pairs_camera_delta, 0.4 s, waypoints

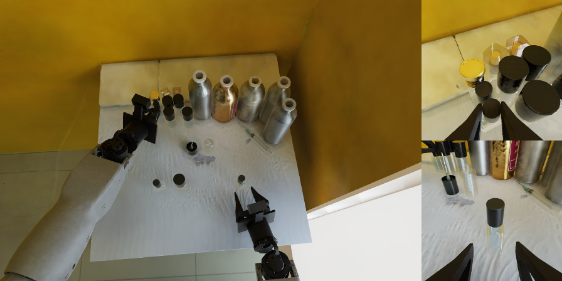R 95 150 848, -28 -74 61, 96 -27 11, 46. L -168 -83 901, 34 -57 75, 92 37 -14, 21. Base. Camera 889, 0 -35 -94

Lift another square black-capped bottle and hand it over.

R: position x=-1 y=-5 z=-65 rotation rx=+0.1 ry=-1.2 rz=-2.4 grip=+9 | L: position x=-5 y=+2 z=-5 rotation rx=+0.0 ry=+0.1 rz=+0.1 grip=-8
